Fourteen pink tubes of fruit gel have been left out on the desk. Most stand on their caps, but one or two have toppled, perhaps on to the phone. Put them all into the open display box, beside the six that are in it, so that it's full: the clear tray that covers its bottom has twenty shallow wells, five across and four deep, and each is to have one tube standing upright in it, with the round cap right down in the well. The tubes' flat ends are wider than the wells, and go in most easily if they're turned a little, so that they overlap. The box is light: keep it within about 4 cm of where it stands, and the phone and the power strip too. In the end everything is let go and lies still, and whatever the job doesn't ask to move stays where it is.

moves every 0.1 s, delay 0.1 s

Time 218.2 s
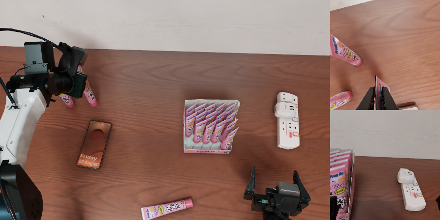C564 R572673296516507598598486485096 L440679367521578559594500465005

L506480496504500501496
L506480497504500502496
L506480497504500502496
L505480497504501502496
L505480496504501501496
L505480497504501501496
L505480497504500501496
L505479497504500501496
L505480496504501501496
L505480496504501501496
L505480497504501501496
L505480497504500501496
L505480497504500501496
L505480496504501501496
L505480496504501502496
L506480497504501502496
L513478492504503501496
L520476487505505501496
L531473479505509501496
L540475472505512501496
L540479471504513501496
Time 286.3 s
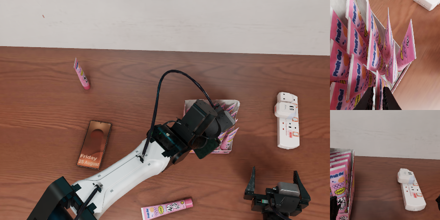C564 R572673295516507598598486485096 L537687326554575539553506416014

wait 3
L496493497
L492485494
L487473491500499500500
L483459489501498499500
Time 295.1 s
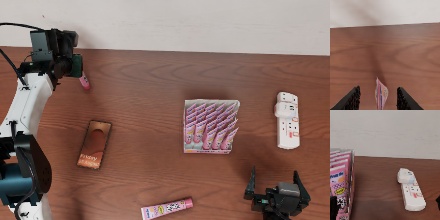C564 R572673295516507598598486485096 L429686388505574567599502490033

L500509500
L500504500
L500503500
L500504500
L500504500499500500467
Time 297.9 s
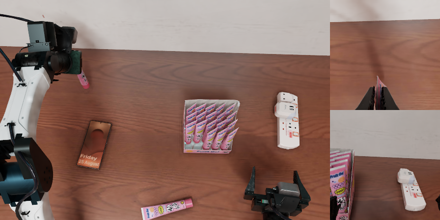C564 R572673295516507598598486485096 L431679385506578563600500490005

L503482498503500502495
L500492499
L499501499
L499505499
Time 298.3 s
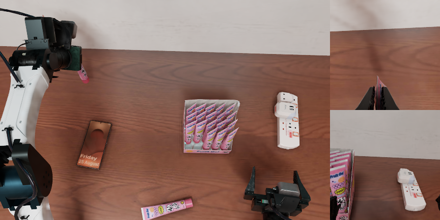C564 R572673295516507598598486485096 L433673385506575566599501490005

L499504499
L499504499
L499504499
L499504499
L499504499
L499504499
L500504499
L500504499
L500504499
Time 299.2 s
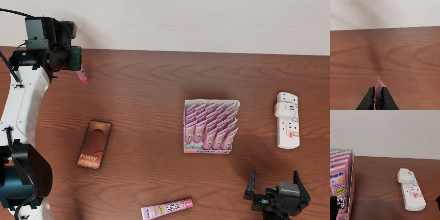C564 R572673295516507598598486485096 L432673385505575566600502490005

L500504499
L508503493500503500495
L515502488500505500495
L526501479500509500495
L534498475501512500495
L537498473501513499495
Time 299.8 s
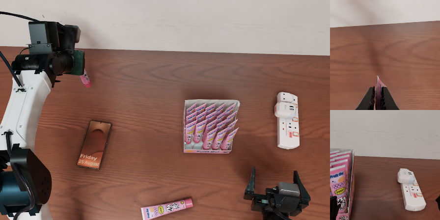C564 R572673295516507598598486485096 L436673380507576565599502487005

L538499473501514499495
L538502472501515499496
L539504471500515499495
L529505479500512499496
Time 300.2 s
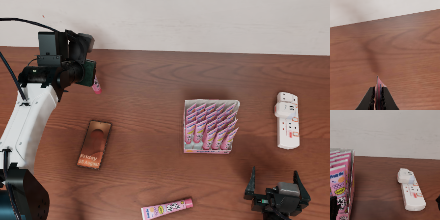C564 R572673295516507598598486485096 L447670371514574565597503475005

L529504480500512498495
L531505477500513498495
L538505471500515499495
L530503478501512499496
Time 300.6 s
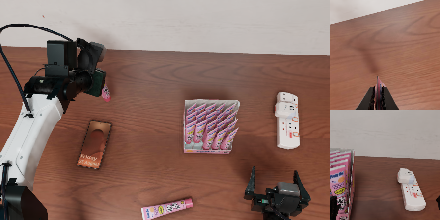C564 R572673295516507598598486485096 L456670364522574564594503465005

L530503478501512499496
L530505476500512499496
L537506471499514499496
L529505479499512498496
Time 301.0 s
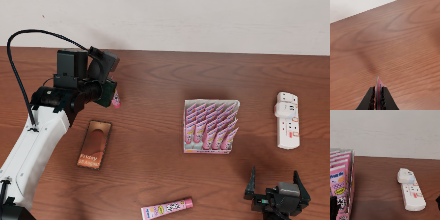C564 R572673295516507598598486485096 L466668356528573562589503455005

L528505478500512498496
L530508475499512499496
L537508470499514499496
L529506478500512499495
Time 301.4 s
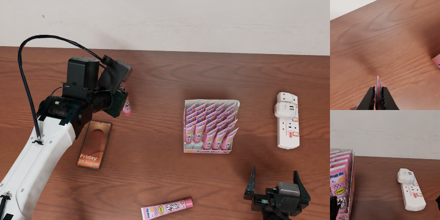C564 R572673295516507598598486485096 L475667349535572559584503446005

L527506477500511499496
L529507475499512499495
L536507470499514499496
L527507478499511499495
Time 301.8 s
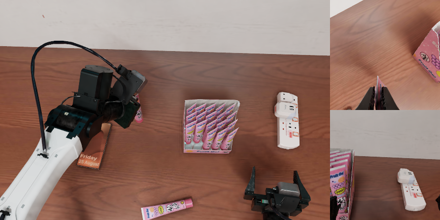C564 R572673295516507598598486485096 L484666341542571556578504437005

L526508477499511499496
L528509474499512499496
L535508469499514499496
L527506477499511499496
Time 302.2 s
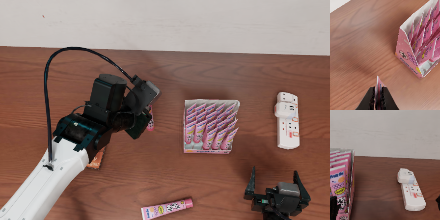C564 R572673295516507598598486485096 L493665333548571552571504429005

L527506478499511499496
L529508476499511500496
L535508470499513500496
L525508477499510500496
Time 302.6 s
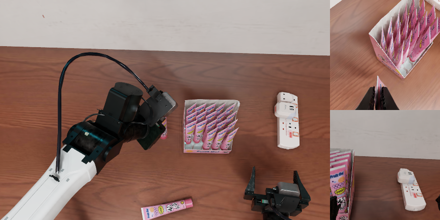C564 R572673295516507598598486485096 L503664326554570547562504422005

L526507489499511500496
L532505497499514500496
L531505500499514500496
L533508507499512500496
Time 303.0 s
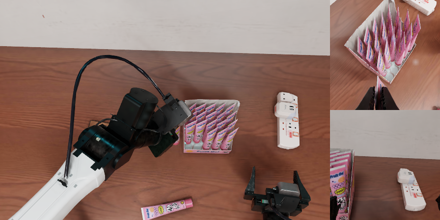C564 R572673295516507598598486485096 L511662322559569542553505416005

L530512511498509501496
L529513512498507501496
L524519507497506501496
L519521503497504501496
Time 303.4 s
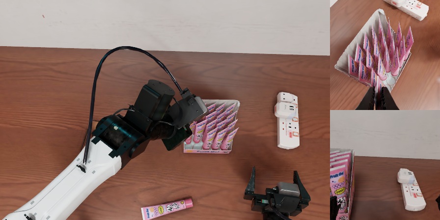C564 R572673295516507598598486485096 L520663325562569538548506412005

L516522502498503500496
L514519503499503500496
L510522502497502501496
L508527501496501502496
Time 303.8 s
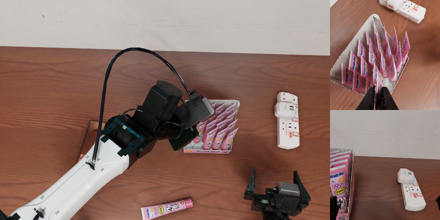C564 R572673295516507598598486485096 L524664325563568537546506411005

L509528502496501501496
L508529501496501502496
L506533500495500503496
L504533499495500503496
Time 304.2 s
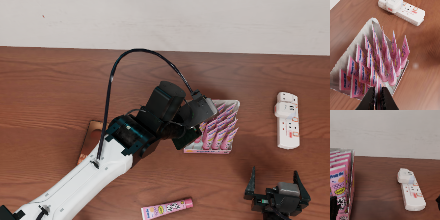C564 R572673295516507598598486485096 L526665325565566538545507411005

L502530499495500503496
L501528499495500503496
L501527499495500503496
L501527499495500503496
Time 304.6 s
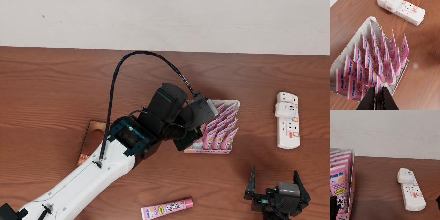C564 R572673295516507598598486485096 L526666325564566538545507411005

L501526499495500503496
L501527499495500503496
L501527499495500503496
L501526499495500503496
L501526499495500503496
L501526499495500503496
L501527499495500503496
L501526499495500503496
L501523499495500502496
L501517500497500501496
L501516499497500501496
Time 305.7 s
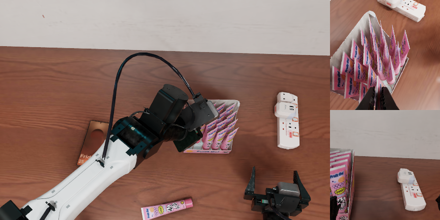C564 R572673295516507598598486485096 L526668325564568537545506411005

L500516499497501502496
L500516499497501502496
L500515499497501502496
L500515499497500502496
L501515499497500502496
L500515499497500502496
L500515499497501502496
L500515499497501502496
L500515499497501502496
L500515499497500501496
L500515499497500501496
L500514499497501501496
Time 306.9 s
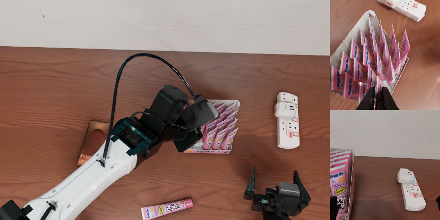C564 R572673295516507598598486485096 L526669325563568537545506411005

L501511500
L501511500
L501510500
L501509500
